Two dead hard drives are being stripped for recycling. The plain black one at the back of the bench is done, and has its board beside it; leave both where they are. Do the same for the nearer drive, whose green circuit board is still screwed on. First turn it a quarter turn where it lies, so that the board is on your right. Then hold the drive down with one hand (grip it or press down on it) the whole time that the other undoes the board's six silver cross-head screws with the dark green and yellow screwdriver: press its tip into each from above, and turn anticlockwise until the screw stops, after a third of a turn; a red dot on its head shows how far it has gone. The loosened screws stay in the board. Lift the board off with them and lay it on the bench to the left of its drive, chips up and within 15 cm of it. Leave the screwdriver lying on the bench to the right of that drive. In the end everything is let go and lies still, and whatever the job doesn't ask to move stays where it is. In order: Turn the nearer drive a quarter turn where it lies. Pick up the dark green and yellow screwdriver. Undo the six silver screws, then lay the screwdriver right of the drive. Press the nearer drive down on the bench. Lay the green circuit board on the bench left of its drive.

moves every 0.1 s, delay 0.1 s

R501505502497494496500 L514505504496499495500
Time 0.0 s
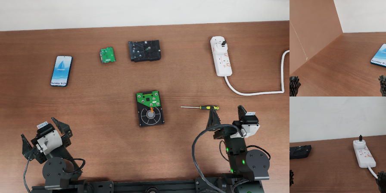C569 R565652301494505600599511505091 L412650282433505574572530563092

R501511504494487493500 L528509508491499490500
R497509504495486493500 L522504504493496491500
R487508503496478492492 L516493499499489489494
R485505503497474490492 L519492500500487487494
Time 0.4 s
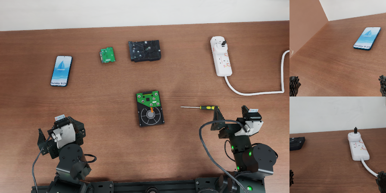C569 R569656303492513599599508507090 L422657286439522576578536551091

R487505502496479492495 L517491502503489488500
R484503501497476491495 L519490506507488484500
R487493504500475488500 L525492507505489482500
R492490504502480489500 L524491510507491484500
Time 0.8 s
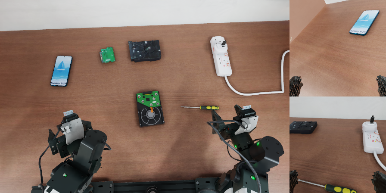C569 R568664304476524594597505524081 L429660286437538568577539550087

R492490505503478488500 L528494513508491482493
R494492506502477487500 L533497512504492481493
R497490506503481488500 L529497512504494483500
R497492506504479487492 L533503512501494481500
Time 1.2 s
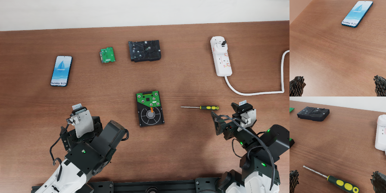C569 R567667305461534585591503541080 L438660289438548562578533553081

R499494507504478486492 L537504511497494481500
R501491509506482487500 L533503511498496485500
R502493509507481486495 L535506511497496484494
R503494509505479486495 L537507510493496484494
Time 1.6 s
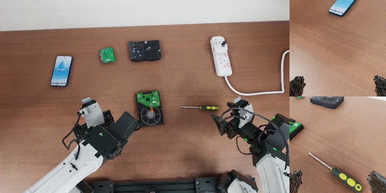C569 R566671305449543574583501556072 L447663292443560556580526555079

R504493510506482488500 L532505509495497487500
R506494512508481486500 L535507509493498486500
R505498512506479486500 L538508509491498485500
R506497512506483488500 L533506509493498487500
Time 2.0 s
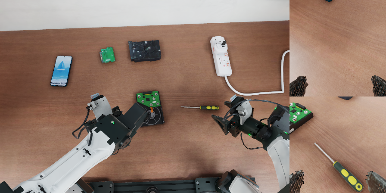C569 R566673305440551561571500570069 L457665295450572548581520555075

R507500513506482487492 L535508507492498487494
R506503512503481486492 L539509507490498486494
R506504512504484488500 L534507507492499488500
R507506512503482487495 L536508507491499487500
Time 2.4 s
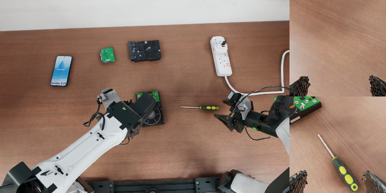C569 R567675307434557549558497581061 L467668298459582539582515555070

R506508510500481487495 L539508507490498486500
R506506511502484488500 L533506507492498489500
R507508511502483488500 L535508506490498488494
R507509510499481488500 L539509507489498486494
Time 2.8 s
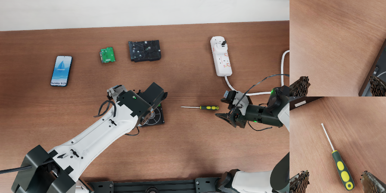C569 R568678309433565536544496590057 L477671301468590530583511555069

R506508510500484490500 L533507508492498488500
R506509510500484489492 L531508505491498489500
R506508509499484490492 L531506506491498489500
R506509510499484490500 L532506508491498489500
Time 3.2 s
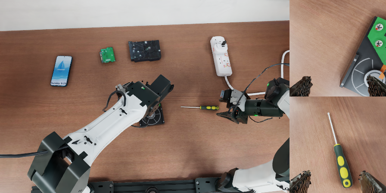C569 R569681310434572522529498596052 L487674303479596520584507554065

R505506508501489492500 L522505504493498492500
R505505506501490493500 L519504503494498493493
R504503506500491495500 L517503503495498494493
R504504508500491495500 L517503505495498494500
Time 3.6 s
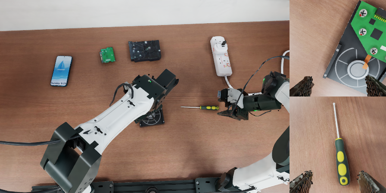C569 R570684311437576512518499598050 L494676304487598513584504554060

R503504507500492495500 L514503504495498495500
R503503507500493496500 L512502504496498495500
R502502506500494496500 L511502505497498496500
R502502507500494497500 L510502505497497496500
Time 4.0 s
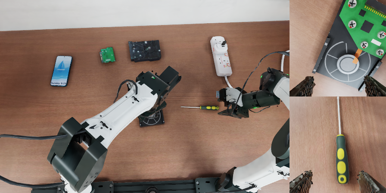C569 R570686311439579506511501599050 L499677305492599509584502554059

R502502506500494497500 L509502506497497496500
R502502507501495497500 L507502505497497497500
R502501506501496498500 L504501504498498498500
R501499506501497499500 L502500504
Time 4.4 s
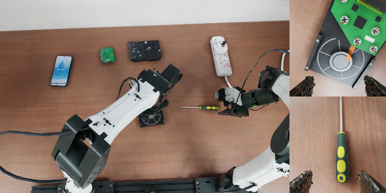C569 R570687311440580503507502600050 L501678305495600506584501554059

R501499506 L501500504
R501498506 L500500504
R501498506 L500500504
R500499504 L500500503
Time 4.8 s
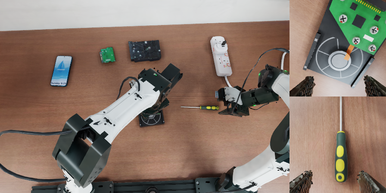C569 R571686312441581502506502600050 L502678305496600505584501555059

R500500502 L500500502
hold
hold
hold
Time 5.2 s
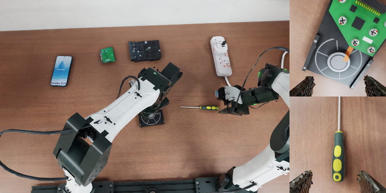C569 R571686313441581502505501600050 L502678306496600505583501555059

hold
R493507500500500503492 L502511498498500499500
R488513501501501505492 L504520497496499497500
R484516500501501507495 L503526495494499497500
R483514496499502508500 L500525492494500498500
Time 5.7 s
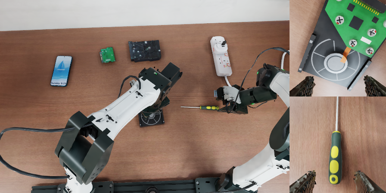C569 R570688314441580503504499600043 L503680307498600504583500556059

R485512495498502507500 L499523491495500499500
R488511496498502505500 L499520492497501500500
R490511496498502504500 L498519492
R491510495498503504500 L497518492
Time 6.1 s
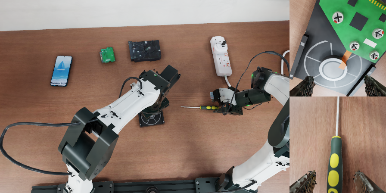C569 R567692314438579502503499600042 L503685306500600501582500557059

R491509495498503504500 L497517492
R492509494498503504500 L498516493
R492510495498503504500 L498516493
R493510495497502504500 L497515493
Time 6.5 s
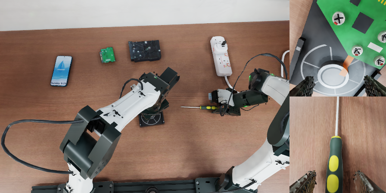C569 R566695314438579503503499600042 L503689306500600501582500557059

R493507495497502504500 L497512492
R494504496498502504500 L497509492
R495501497499502503500 L497508493
R495501497499502503500 L498508493
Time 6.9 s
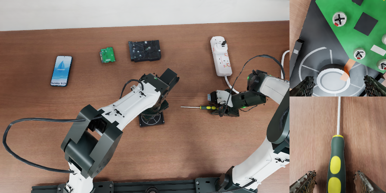C569 R566697313438578502503500600042 L503690306500600500582500557059

R495501497499503503500 L498508493
R495501497499503503500 L498505494
R495500496499502503500 L500503497
R497499498 L500501498
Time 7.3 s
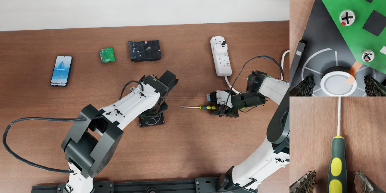C569 R565697313437577502504501600042 L502692305499600499582501557059

hold
hold
hold
hold
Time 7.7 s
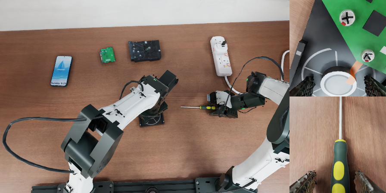C569 R565697312435576502505502600042 L502692305499600499582501557059

hold
R501500500500500499460 L500501499499500500462
R501500500500500499460 L500501499499500500462
R501500500500500499481 L499501499499500500482
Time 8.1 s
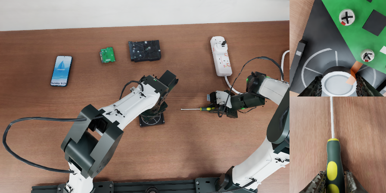C569 R565697313435576502505501600019 L503692305499600499582501557038

R501499500500500500481 L499501499500500500483
R501499500500500499481 L500501499500500500482
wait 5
R501495500 L500495498500505500490
R501491500 L500490496500510500490
R501487501 L499488497500518500490
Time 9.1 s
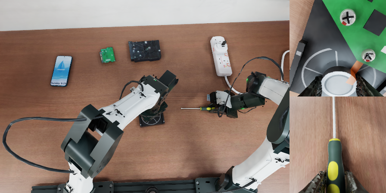C569 R565697312436576502505502600019 L503692305499600499583501556038

R501485503 L498487498500525500490
R501484505 L496487498500530500490
R502483506503500499490 L496488499501531499490
R502482507503500499490 L496488500501532499490
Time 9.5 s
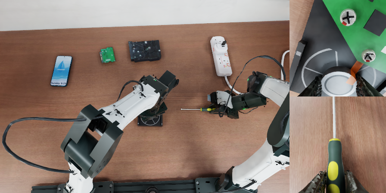C569 R564694311435576501505504600019 L502692304498600498592502539039

R502481508504500499490 L495488500501533499490
R501481508503500499490 L495488501501533498490
R500481507503500499490 L495488502502533498490
R498482506502503498490 L495488502502533498490
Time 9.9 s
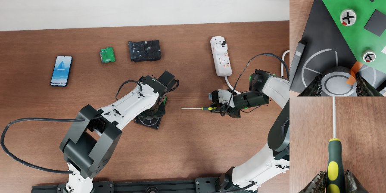C569 R564690311435576501506504600019 L501692304498600497599502511039

R497482506502506496490 L496487503502533499490
R495483504500509495490 L497487504502533498490
R494485500498510495490 L497487506502533498490
R493489496496511496490 L497487507503533498490
